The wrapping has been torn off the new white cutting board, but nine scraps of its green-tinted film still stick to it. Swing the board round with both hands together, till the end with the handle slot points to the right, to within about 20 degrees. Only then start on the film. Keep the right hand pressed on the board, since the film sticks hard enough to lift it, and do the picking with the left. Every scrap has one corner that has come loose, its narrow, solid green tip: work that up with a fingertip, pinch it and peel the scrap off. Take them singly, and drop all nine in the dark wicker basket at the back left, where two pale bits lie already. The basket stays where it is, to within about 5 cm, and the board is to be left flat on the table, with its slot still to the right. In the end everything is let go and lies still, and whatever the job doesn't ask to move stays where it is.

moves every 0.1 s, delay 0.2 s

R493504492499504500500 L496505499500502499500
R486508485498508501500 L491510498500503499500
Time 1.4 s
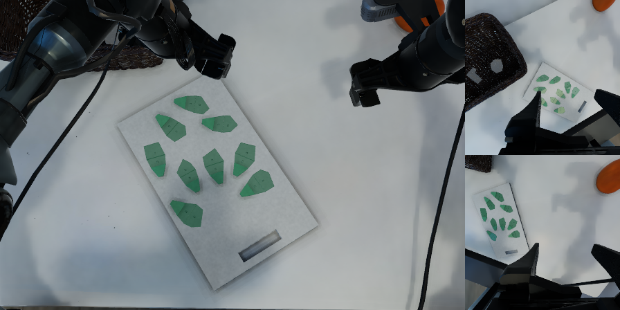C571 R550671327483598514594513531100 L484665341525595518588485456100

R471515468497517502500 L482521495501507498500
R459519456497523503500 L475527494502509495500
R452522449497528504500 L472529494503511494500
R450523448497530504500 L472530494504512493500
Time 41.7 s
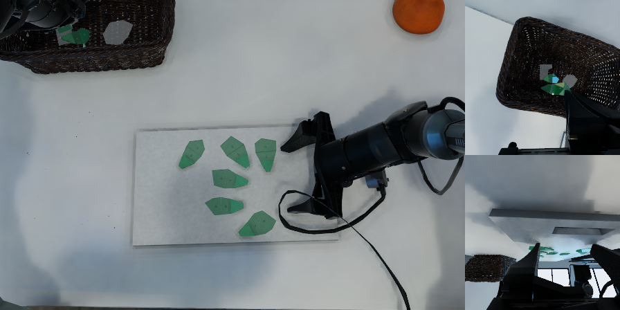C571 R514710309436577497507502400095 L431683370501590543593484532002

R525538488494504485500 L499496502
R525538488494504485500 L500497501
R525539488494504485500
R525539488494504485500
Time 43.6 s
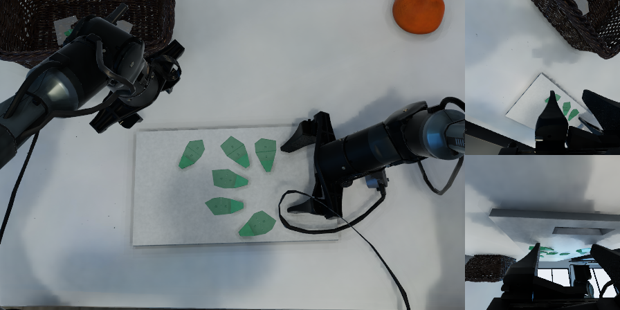C571 R514710309436577497507502400095 L467688333502598520568484571054

R525539488494504485500 L514552473491493501500
R525538488494504485500 L503545486495497502500
R525538488494504485500 L499538491497499502500
R525539488494504485500 L498530491497499502500
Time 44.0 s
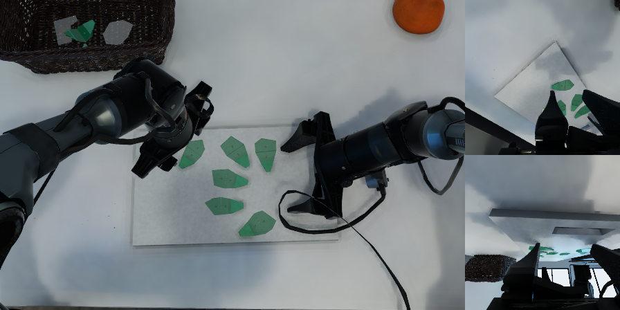C571 R514710309436577497507502400095 L476701322502600510558491581054

R525539488494504485500 L498524491497500502500
R525539488494504485500 L497517491497500502500
R525538488494504485500 L496513491497501503500
R525539488494504485500 L496511490497501503500
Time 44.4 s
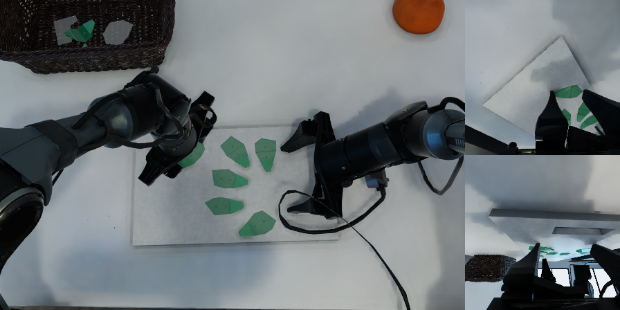C571 R514710309436577497507502400095 L477708322502599510558491581054

R525539488494504485500 L496510490497500503500
R525539488494504485500 L496510490496500503500
R525539488494504485500 L496510490496500503500
R525539488494504485500 L496508491497501502500
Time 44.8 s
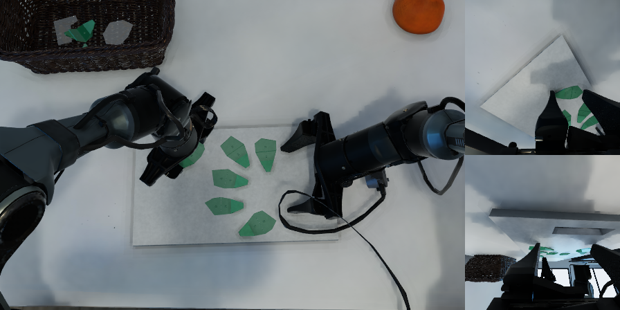C571 R514710309436577497507502400095 L477709322502599510557491581054

R525539488494504485500 L497504494
R525539488494504485500 L498503496
R525539488494504485500 L497503496
R525539488494504485500 L500501500499500501477
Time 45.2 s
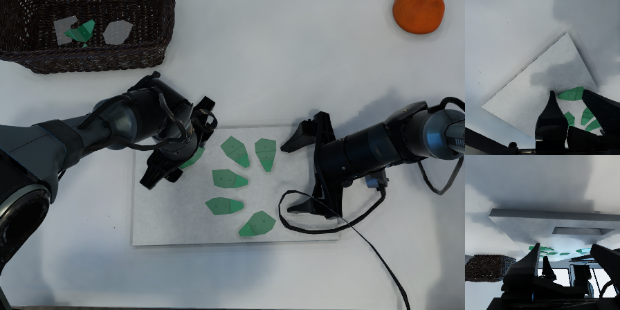C571 R514710309436577497507502400095 L476710321501600508558492581054

R525539488494504485500 L502499504499500501477
R525538488494504485500 L503495505500500500479
R525539488494504485500 L503491505500500500489
R525539488494504485500 L504482506501500499484
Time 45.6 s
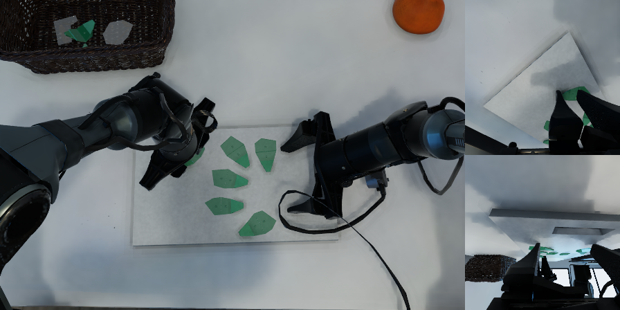C571 R514710309436577497507502400095 L476710320500600507558494581031

R525539488494504485500 L504473507502500499488
R525539488494504485500 L505475509503500498491
R525538488494504485500 L505480509504500497500
R525538488494504485500 L504500507503500497518
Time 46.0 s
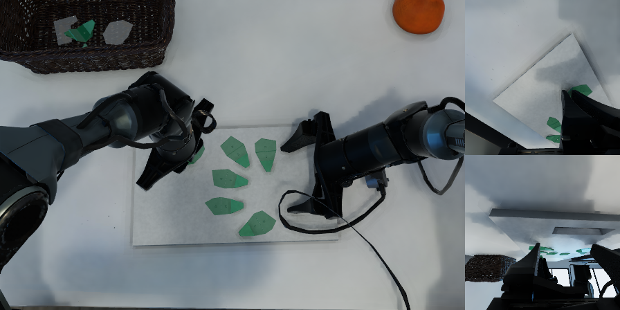C571 R514710309436577497507502400095 L475708319498600504558498581011

R525539488494504485500 L503516506503500498520
R525539488494504485500 L503516505503500498506
R525538488494504485500 L502512505
R525539488494504485500 L503500507502500499476
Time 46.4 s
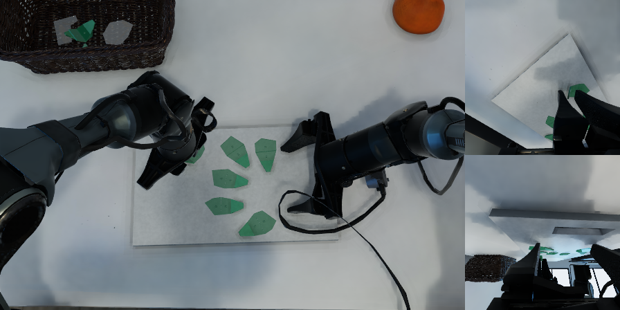C571 R514710309436577497507502400095 L476709320499600505558496581025

R525539488494504485500 L502497506502500499477
R525539488494504485500 L501491504500500500492
R525539488494504485500 L501486505
R525539488494504485500 L504478508
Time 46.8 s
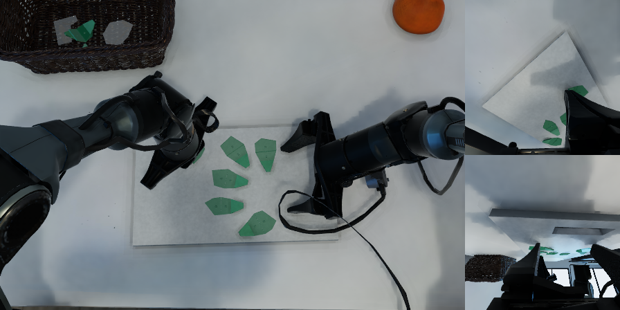C571 R514710309436577497507502400095 L477710321501600508559493581002

R525539488494504485500 L506470512
R525539488494504485500 L505461512
R525538488494504485500 L502456510
R525539488494504485500 L489443516505503500500
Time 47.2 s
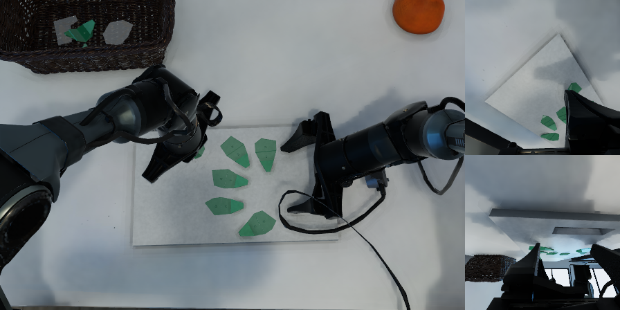C571 R514710309436577497507502400095 L478706323500600507559495580002

R525539488494504485500 L482434528511507499500
R525539488494504485500 L472432540516511500500
R525539488494504485500 L465433546519513501500
R525539488494504485500 L459442552519516503500
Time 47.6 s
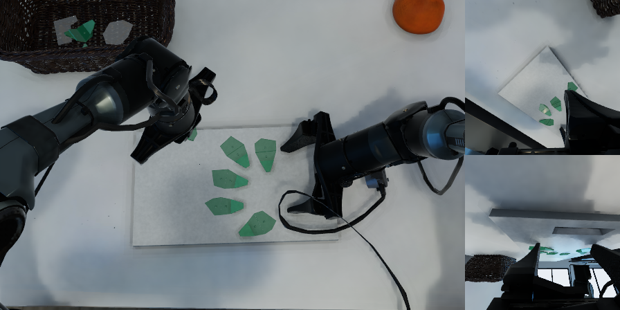C571 R514710309436577496507502400095 L476691327500599511562492578002

R525539488494504485500 L455449555519517504500
R525539488494504485500 L451461559518519505500
R525539488494504485500 L449470561517519506500
R525538488494504485500 L449483563516520506500
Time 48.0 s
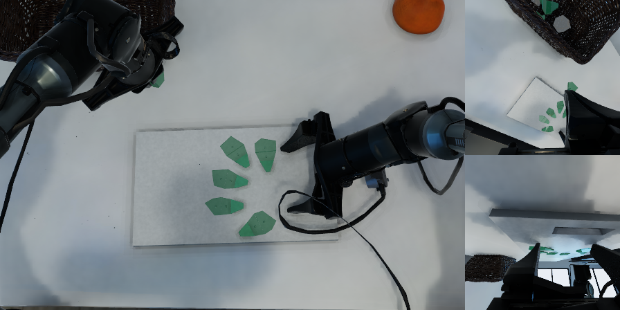C571 R514710309436577496507502400095 L463677342501596527575481564002

R525538488494504485500 L451495564515520507500
R525539488494504485500 L459509555512517506500
R525539488494504485500 L466515547509514504500
R525539488494504485500 L476513536507510503500
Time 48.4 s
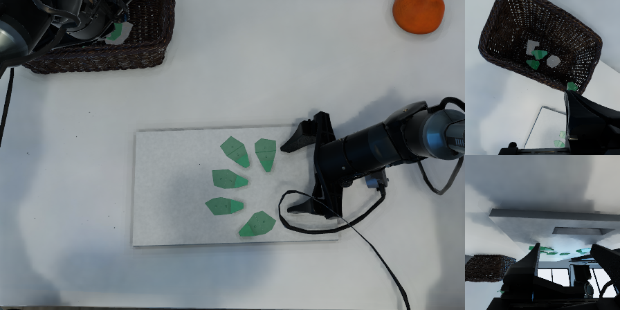C571 R514710309436577496507502400095 L447675360502592539588480543002

R525538488494504485500 L484509528506507501500
R525539488494504485500 L491499520506503500500
R525539488494504485500 L496491515506501500500
R525538488494504485500 L497487513506500499500
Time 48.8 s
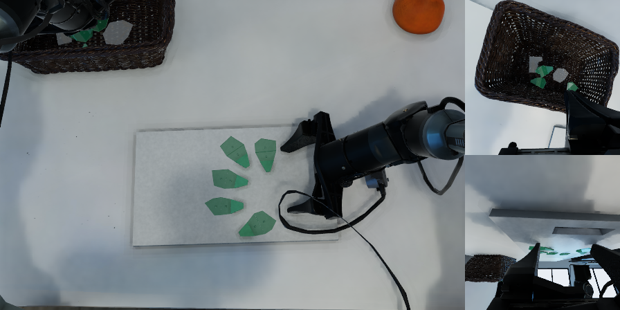C571 R514710309436577496507502400095 L440684369503591540593483533002

R525539488494504485500 L497486512505500499500
R525539488494504485500 L497486511505500499500
R525539488494504485500 L497487511505500499500
R525539488494504485500 L497490508504499500500
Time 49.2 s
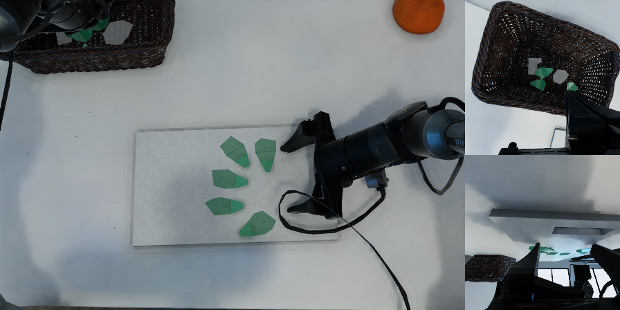C571 R514710309436577496507502400095 L440684370504591541593482531002

R525539488494504485500 L498493505
R525539488494504485500 L499495503
R525539488494504485500 L500497501
R525539488494504485500 L500497501
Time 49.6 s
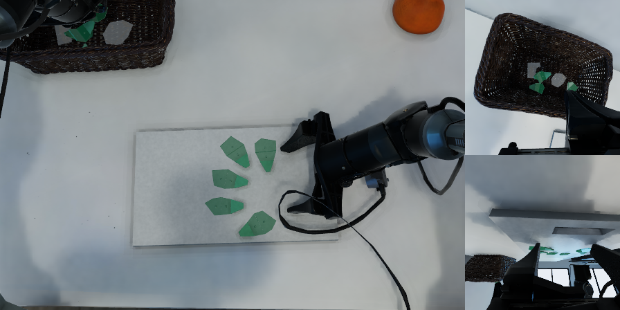C571 R514710309436577496507502400095 L440682372504590544593481531002

R525538488494504485500
R525538488494504485500
R525539488494504485500
R525539488494504485500
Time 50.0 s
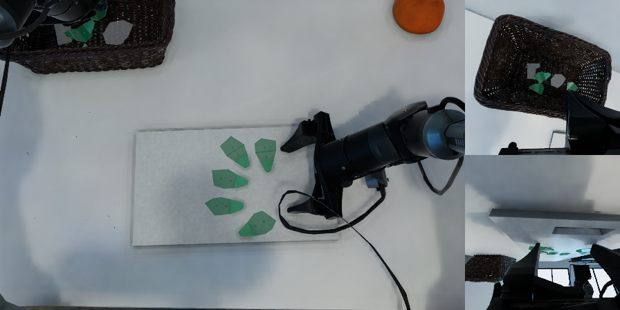C571 R514710309436577496507502400095 L440682372504589544593480531002

R525538488494504485500 L507499492499502501540
R525538488494504485500 L515499484498504502540
R525539488494504485500 L533500466494509505540
R525539488494504485500 L548503450490512507521
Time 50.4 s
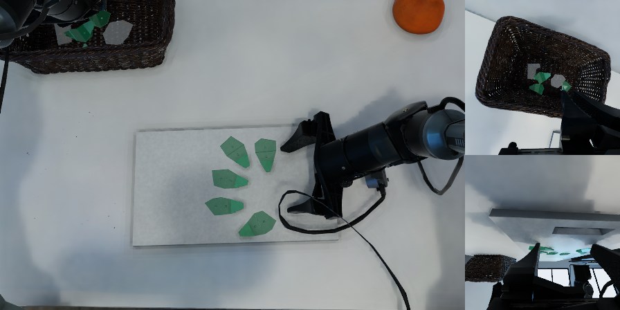C571 R514710309436577496507502400095 L440681372504589545593480531023

R525539488494504485500 L557506440487514508507
R525539488494504485500 L557507436487515508500
R525539488494504485500 L555512436486515508500
R525539488494504485500 L553517436485514508500
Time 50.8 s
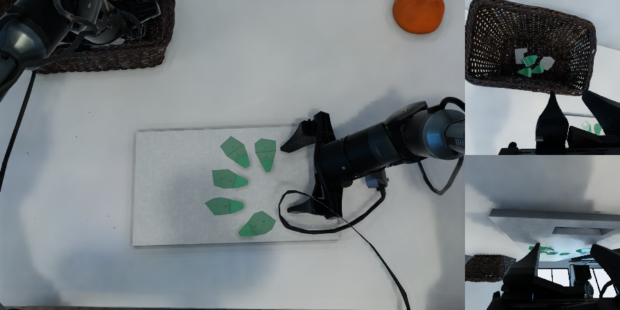C571 R514710309436577496507502400095 L456680357503592539598489519054

R525539488494504485500 L552523436484514508500
R525539488494504485500 L551526436484514508500
R525539488494504485500 L550529437484514508500
R525538488494504485500 L549533437483514508500
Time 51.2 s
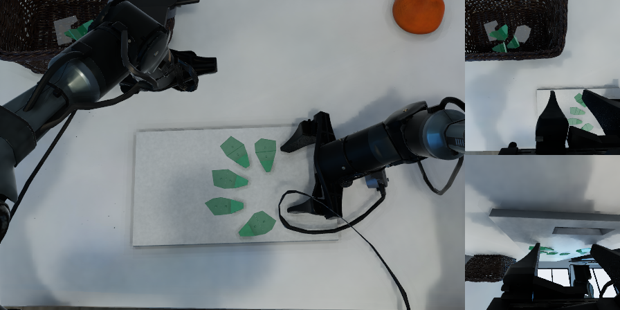C571 R514710309436577496507502400095 L475682338502596527600497502054

R525539488494504485500 L546540438482514508500
R525539488494504485500 L545544441483513506500
R525538488494504485500 L531547458487508505500
R525539488494504485500 L516548473492504503500
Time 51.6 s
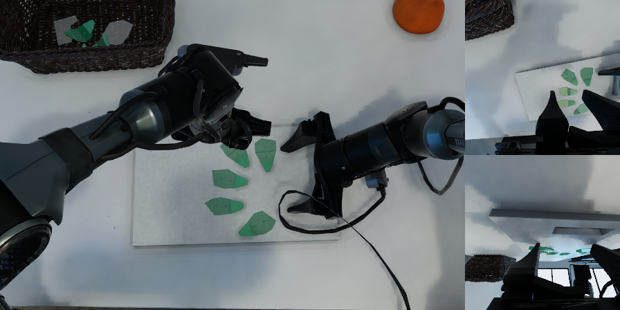C571 R514710309436577496507502400095 L491692319499599513599503485054

R525539488494504485500 L505542486495501502500
R525539488494504485500 L500537491497500502500
R525539488494504485500 L498529492497500502500
R525539488494504485500 L497524492497500502500
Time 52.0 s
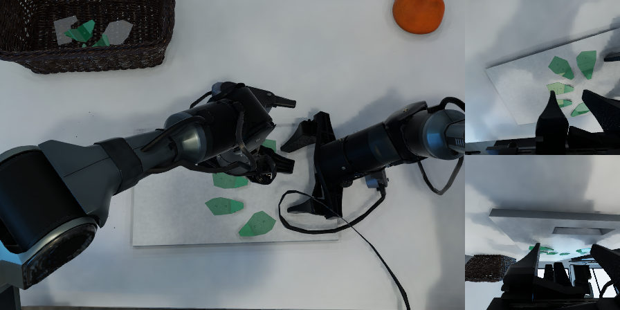C571 R514710309436577496507502400095 L497704312497600506598504479054

R525538488494504485500 L496518491497500502500
R525538488494504485500 L495513491497500503500
R525539488494504485500 L495511491497500503500
R525539488494504485500 L495510491497500503500
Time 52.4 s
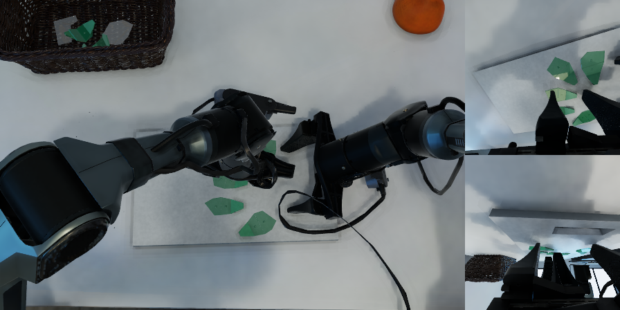C571 R514710309436577496507502400095 L498709312498600506598504479054

R525539488494504485500 L495509491497501503500
R525539488494504485500 L495509491497501503500
R525539488494504485500 L496508492497501502500
R525538488494504485500 L497505495
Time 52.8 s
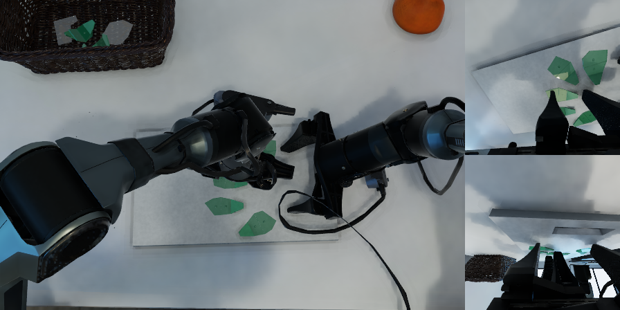C571 R514710309436577496507502400095 L498710311497600506598504479054

R525539488494504485500 L498503496
R525539488494504485500 L498503497
R525539488494504485500 L498503497
R525539488494504485500 L498503497
R525538488494504485500 L497501499499500501478
R525539488494504485500 L496499500499500501478
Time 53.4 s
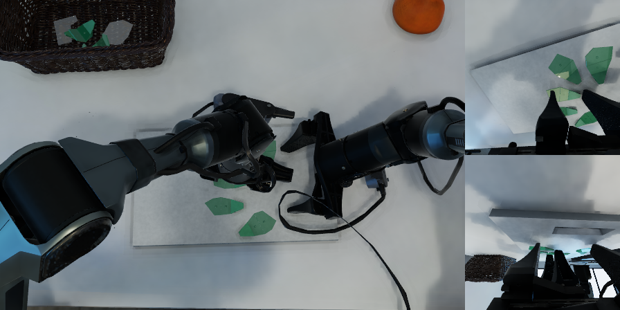C571 R514710309436577496507502400095 L497710311496600505598505479054

R525539488494504485500 L495495501499500501479
R525539488494504485500 L494492501499500502488
R525539488494504485500 L493483501499500502484
R525539488494504485500 L491474501499499503489
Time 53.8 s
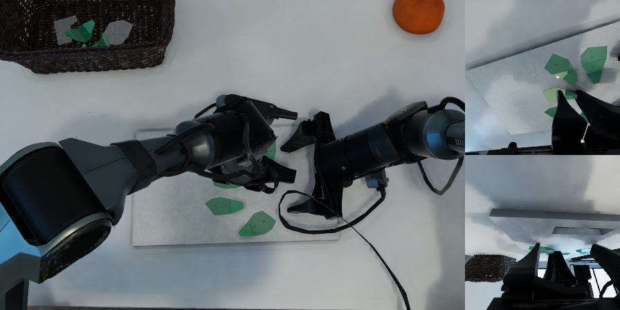C571 R514710309436577496507502400095 L499710310498600505598503479025

R525539488494504485500 L491476501499499504491
R525538488494504485500 L494482503500499503495
R525539488494504485500 L501500508502499500518
R525539488494504485500 L504514509503500498521
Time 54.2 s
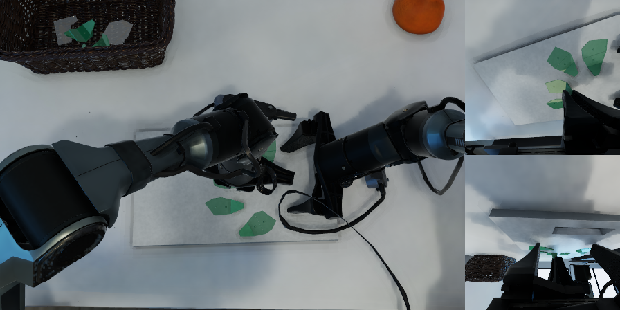C571 R514710309436577496507502400095 L497707308494600502597506478008

R525538488494504485500 L504515509503499498506
R525539488494504485500 L502511509503499499500
R525539488494504485500 L501499508502499499476
R525539488494504485500 L501496508502499499477
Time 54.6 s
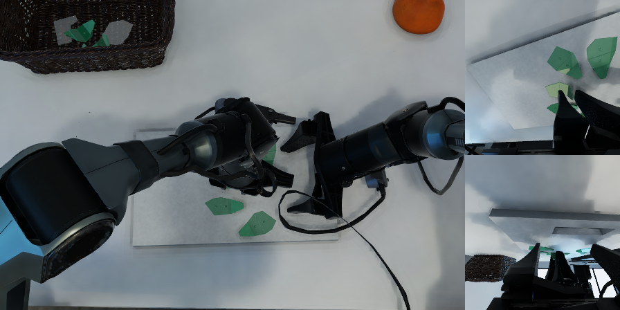C571 R514710309436577496507502400095 L497711308494600502597506478025

R525538488494504485500 L503491508503500497491
R525538488494504485500 L497487508
R525539488494504485500 L492479508
R525539488494504485500 L488471509
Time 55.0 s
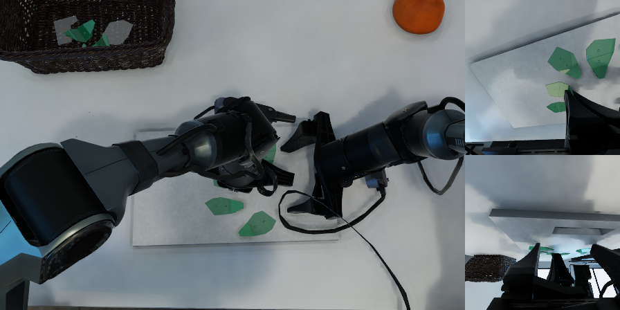C571 R514710309436577496507502400095 L497710308494600502598507479002

R525539488494504485500 L488460511
R525539488494504485500 L492454511503499499500
R525538488494504485500 L487441522508497497500
R525539488494504485500 L476430535513495495500
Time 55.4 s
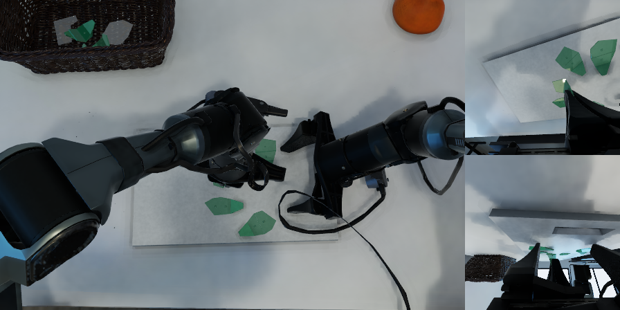C571 R514710309436577497507502400095 L494705309493600501597507479002

R525539488494504485500 L465433546517494495500
R525539488494504485500 L458437552519493495500
R525539488494504485500 L454445555519492495500
R525539488494504485500 L451450557519492494500
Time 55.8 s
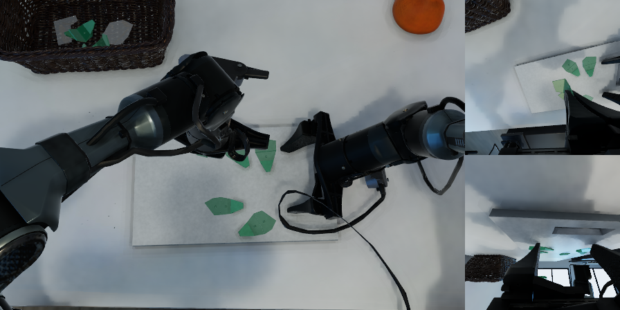C571 R514710309436577497507502400095 L487687318497599512599505484002

R525539488494504485500 L448459560518492494500
R525538488494504485500 L447465563518492494500
R525539488494504485500 L446472565517491494500
R525539488494504485500 L446477566517491493500
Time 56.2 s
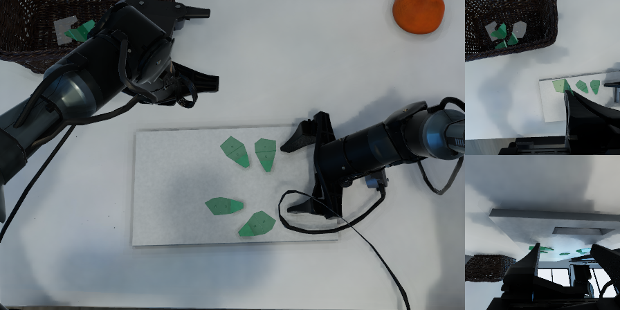C571 R514710309436577497507502400095 L471677335500597526600501494002

R525538488494504485500 L447488565515491493500
R525538488494504485500 L448499563512492493500
R525539488494504485500 L455509555509493494500
R525539488494504485500 L462514547508494496500
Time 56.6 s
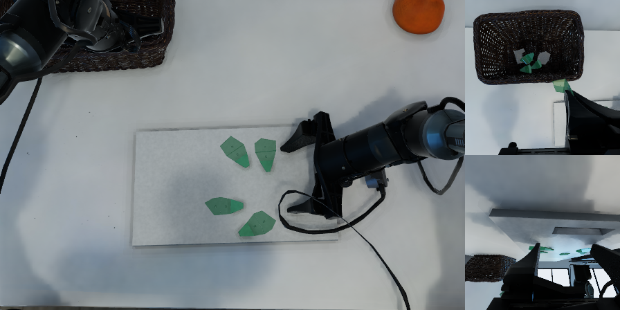C571 R514710309436577497507502400095 L453674355503592538600495504002

R525539488494504485500 L473511536507496497500
R525539488494504485500 L481506528506497498500
R525539488494504485500 L489497520505498498500
R525538488494504485500 L494490515505499499500
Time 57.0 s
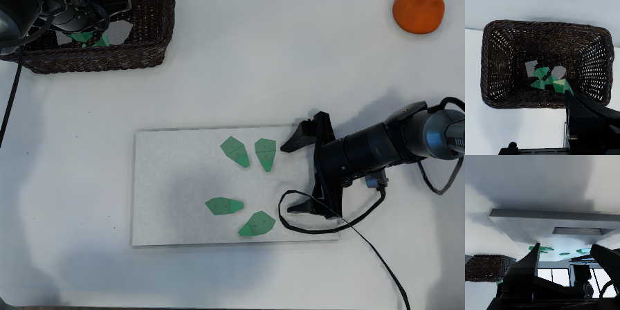C571 R514710309436577497507502400095 L442683367504591540599491511002

R525539488494504485500 L497487512506499499500
R525539488494504485500 L497486510506499499500
R525539488494504485500 L497486510505499499500
R525539488494504485500 L497487508504499499500
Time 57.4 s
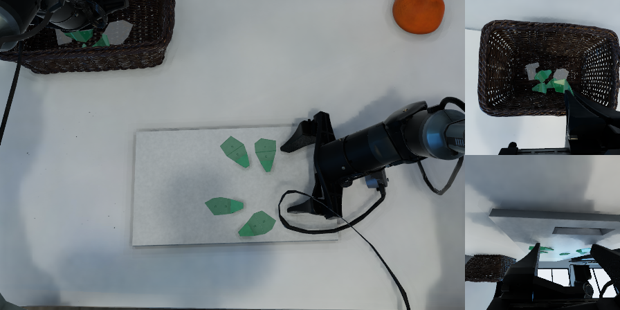C571 R514710309436577497507502400095 L441685369505591541599490511002

R525538488494504485500 L497488507504499500500
R525539488494504485500 L498491505
R525539488494504485500 L499493503
R525539488494504485500 L499494502
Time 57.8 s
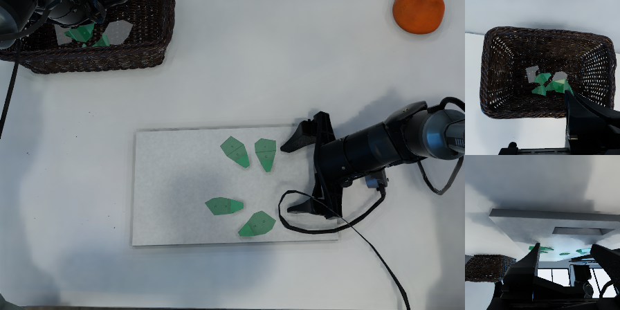C571 R514710309436577497507502400095 L440683371505590543599489511002

R525539488494504485500 L499496501
R525539488494504485500 L499497501
R525539488494504485500
R525539488494504485500
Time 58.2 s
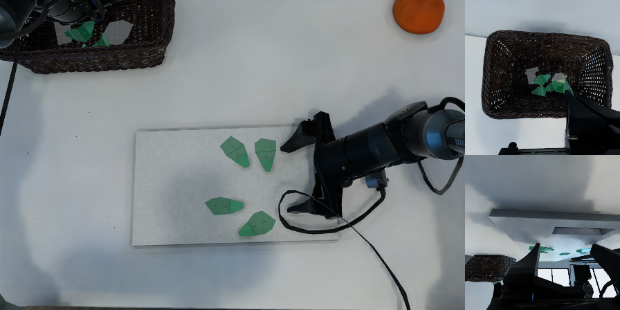C571 R514710309436577497507502400095 L440682372506590544599488511002

R525539488494504485500
R525538488494504485500
R525539488494504485500 L507500491499499500540
R525539488494504485500 L514500482497498499540
R525539488494504485500 L530501462494496498540
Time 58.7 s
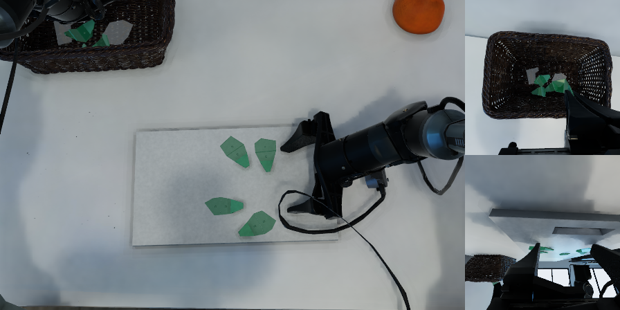C571 R514710309436577497507502400095 L440681372505589545599488512007

R525539488494504485500 L546504445492495497521
R525539488494504485500 L554506433489494497508
R525538488494504485500 L555506430488493497500
R525539488494504485500 L553509429488492497500
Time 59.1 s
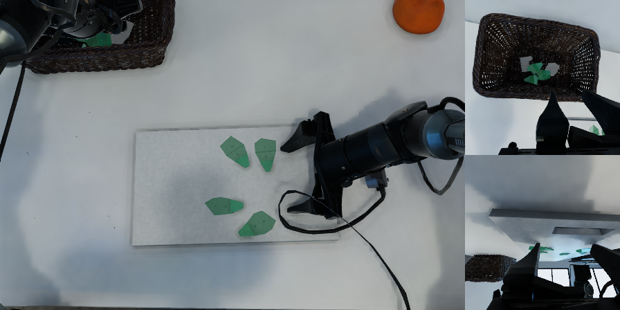C571 R514710309436577497507502400095 L450679361505590542598486517053

R525539488494504485500 L552512429488492498500
R525539488494504485500 L550518429487492498500
R525539488494504485500 L549521430486492499500
R525539488494504485500 L548524430486492500500
